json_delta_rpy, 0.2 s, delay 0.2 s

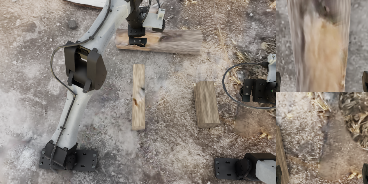R 232 -311 164, 31 -6 -95, -7 -100 3, 97. L 494 67 90, 14 -29 -95, -99 0 -15, 98. Camera -2 61 768, 34 2 -94, 5 -100 0

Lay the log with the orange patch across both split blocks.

{"right": {"position": {"x": -0.5, "y": -6.0, "z": 0.7}, "rotation": {"roll": 0.2, "pitch": -0.1, "yaw": 0.2}, "grip": 1.00}}
